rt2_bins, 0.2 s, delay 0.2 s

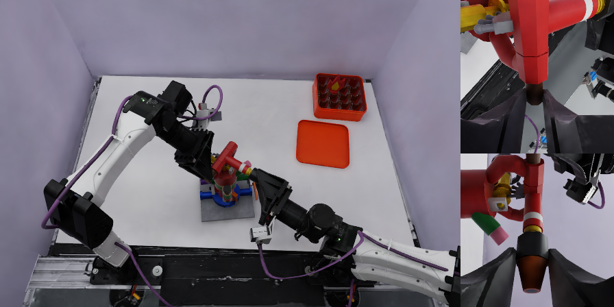R 186 -62 246, 56 83 3, -2 -2 100, 32. L 194 69 257, -15 -65 -75, -41 -64 64, 17. Camera -166 15 965, 51 0 -86, 0 -100 0

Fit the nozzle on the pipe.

0 128 128 128 128 128 128 255 128 128 128 128 128 128 255
